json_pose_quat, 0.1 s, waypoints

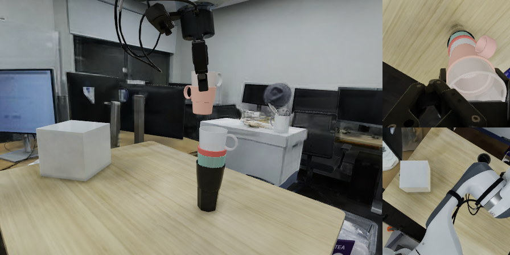R 580 -313 323, 9 -13 -99, 86 51 1, 62. Camera 137 -593 336, 80 56 -21, 58 -81 5
{"arm": {"position": [0.580, -0.313, 0.323], "rotation": [0.074, 0.492, 0.867, -0.036], "gripper": 0.062}}

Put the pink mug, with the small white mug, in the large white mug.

{"arm": {"position": [0.596, -0.328, 0.309], "rotation": [0.064, 0.498, 0.864, -0.036], "gripper": 0.022}}
